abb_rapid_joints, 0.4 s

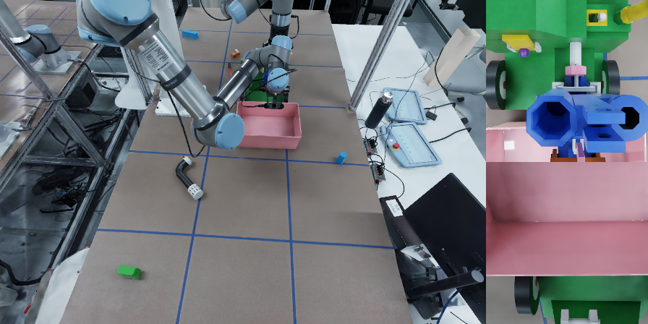R joints 49 -45 91 -231 223 -3, 513 -139 205, 2 68 -73, -100 2 0, 49. L joints -40 -170 -76 -63 -116 211, 513 -101 343, 0 1 -100, 100 -2 0, 14. Camera 420 -1132 1012, -3 57 -82, 100 5 0
T_ROB_R: MoveAbsJ [48.7,-44.6,91.0,-231.2,223.3,-3.1], vmax, fine, tool0;
T_ROB_R: g_MoveTo 48.8;
T_ROB_L: MoveAbsJ [-39.8,-169.8,-75.9,-62.8,-116.2,211.1], vmax, fine, tool0;
T_ROB_L: g_MoveTo 14.3;

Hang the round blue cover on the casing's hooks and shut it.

T_ROB_R: g_MoveTo 8.4;
T_ROB_L: MoveAbsJ [-39.6,-169.2,-75.5,-63.8,-116.1,210.8], vmax, fine, tool0;
T_ROB_L: g_MoveTo 0.2;
